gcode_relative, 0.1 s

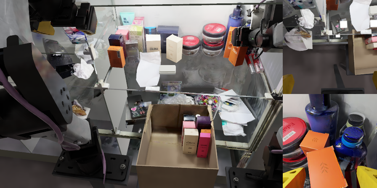R 486 -216 126, 88 13 -45, 14 -99 0, 61. L 197 278 305, 47 1 -88, 2 -100 0, 94. Camera -243 5 552, 68 18 -71, 16 -98 -8

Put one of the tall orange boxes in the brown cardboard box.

T1 G91 G1 X0.0 Y0.0 Z0.0 A0.0 B0.0 C0.0 S61.0
